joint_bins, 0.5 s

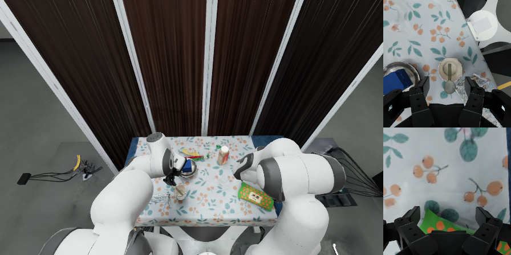R joints 24 12 -24 -154 16 164 -51, 405 -274 43, -1 -1 -100, -15 -99 1, 85. L joints -7 -26 -1 -159 -17 129 73, 334 160 216, -8 -21 -97, -91 42 -2, 55. Camera -100 64 1124, 66 2 -75, 2 -100 -1

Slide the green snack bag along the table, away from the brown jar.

132 102 115 127 90 107 156 255 129 128 128 128 127 128 130 166
